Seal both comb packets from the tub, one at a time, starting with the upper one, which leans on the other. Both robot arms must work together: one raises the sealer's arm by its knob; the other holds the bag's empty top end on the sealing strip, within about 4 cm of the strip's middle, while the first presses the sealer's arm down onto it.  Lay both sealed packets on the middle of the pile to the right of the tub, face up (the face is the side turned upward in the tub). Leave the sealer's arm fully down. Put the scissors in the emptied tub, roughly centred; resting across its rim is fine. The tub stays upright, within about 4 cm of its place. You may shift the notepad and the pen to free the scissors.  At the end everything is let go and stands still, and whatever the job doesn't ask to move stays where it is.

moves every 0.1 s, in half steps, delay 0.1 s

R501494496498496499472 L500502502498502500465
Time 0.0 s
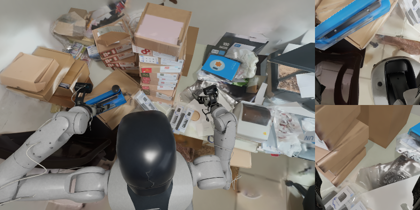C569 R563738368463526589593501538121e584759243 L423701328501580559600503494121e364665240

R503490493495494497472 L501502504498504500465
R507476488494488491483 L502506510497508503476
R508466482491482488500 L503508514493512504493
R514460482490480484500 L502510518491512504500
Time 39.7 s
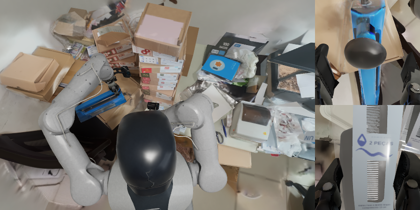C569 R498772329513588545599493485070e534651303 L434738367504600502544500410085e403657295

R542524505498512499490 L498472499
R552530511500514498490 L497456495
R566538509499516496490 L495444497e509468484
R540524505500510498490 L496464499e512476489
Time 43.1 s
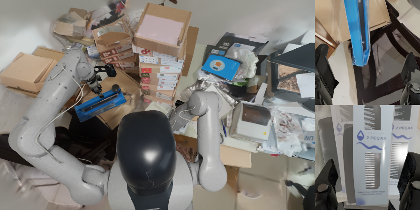C569 R537801341527588538590491458082e549671318 L422709351504600503544501410085e400637275

R498476499
R500484500
R500488500
R500488500
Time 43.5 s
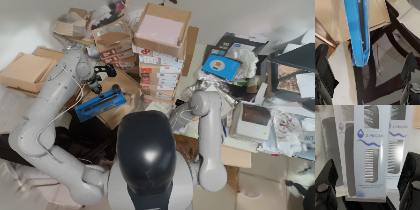C569 R537797340527588538590491458082e550667316 L422709351504600502544501410085e400637275

R498486500
R498486500
R500488500
R500488500
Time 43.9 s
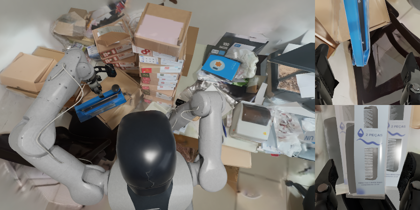C569 R537795340527588538590491458082e550665316 L422709351504600502544501410085e400637275

R500492500
R498496500
hold
hold
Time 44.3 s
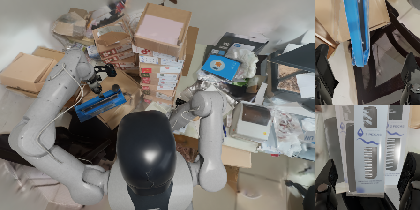C569 R537794340527588538590491458082e551664315 L422709351504600502544501410085e400637275

R512492497500494502517
R523488495499490504517
R549480491497486505511
R563474489497482507500
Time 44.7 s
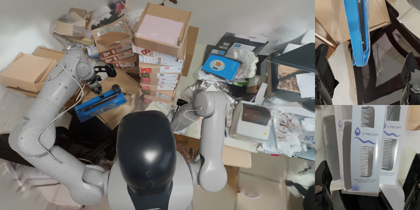C569 R540792339522589539593493464098e554662314 L422709351504600502544501410085e400637275

R559476490497488507500
R561476490497488507500
R565472489497482507500
R569472486497482507500
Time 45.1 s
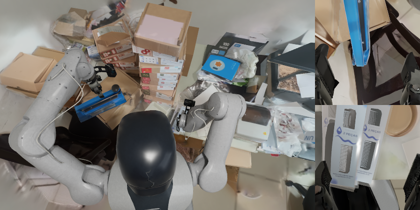C569 R551788337512591539597497477099e565654308 L422709351504600502544501410085e400637275

R569478488498482509500e563470453
R573482487498482509500e563476453
R569486488497486507500
R569490488497484507500
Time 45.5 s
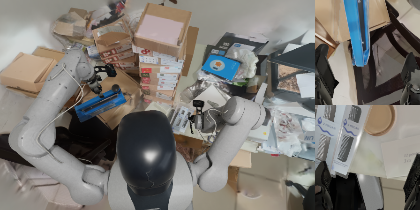C569 R564784334500593538600503492099e576648299 L422709351504600502544501410085e400637275

R573496487498480509500
R573498487497484507500
R563498489497488505500
R550498495499488502500e531504483
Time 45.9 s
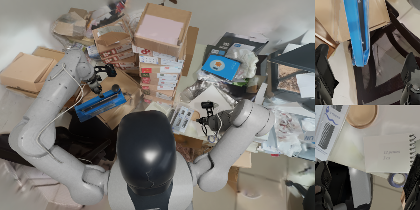C569 R577784331489593535599509507099e581647294 L422709351504600502544501410085e400637275

R542500496499490502500e531504483
R530500497499494504500
R526500496500494502500
R522498497
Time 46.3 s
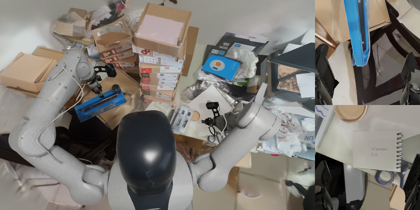C569 R584784330485593533598511514099e586648292 L422709351504600502544501410085e400637275

R518498498500496502500
R516498498
R518500498499496502500
R516500498
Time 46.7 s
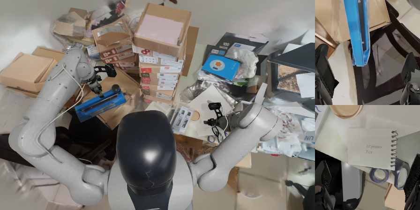C569 R587784329482593532598513517099e587648292 L422709351504600502544501410085e400637275

R514500499500498500500
R506500499
hold
hold
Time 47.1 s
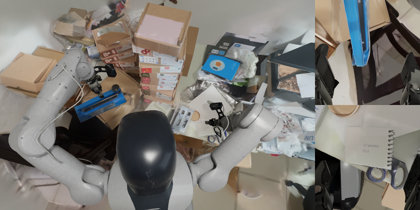C569 R589784329481593531597513518099e588649292 L422709351504600502544501410085e400637275

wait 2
R503522493492498500500
R503544487485496497500
R504562483481494496500
R504570481476494495500
R506574480476496495500
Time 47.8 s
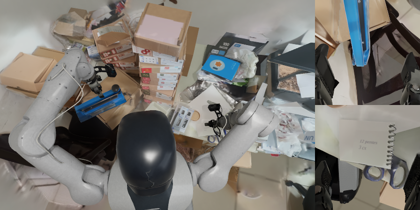C569 R590792327483596521597513520099e589655297 L422709351504600502544501410085e400637275

R504574481479496497500e519564530
R504576481481496496500e520568526
R499556488485498499500
R496546493492498500500
